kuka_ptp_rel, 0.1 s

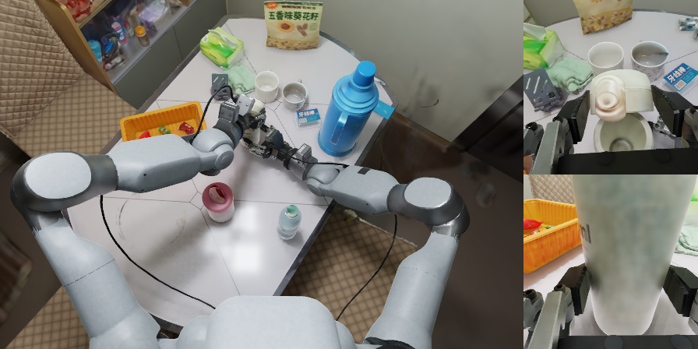R joints -158 -63 79 76 95 33 0, 652 69 61, 62 75 -23, 77 -64 0, 61. L joints -52 -61 104 -98 -127 -2 -28, 675 49 164, 74 -28 -61, -36 -93 -1, 59. Camera 76 17 1147, 37 0 -93, 3 -100 1

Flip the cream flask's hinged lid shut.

R: GRIP(51.8)
L: PTP_REL {A1 1.09, A2 1.24, A3 -0.16, A4 -1.35, A5 2.67, A6 -2.28, A7 -0.94}
L: GRIP(56.4)
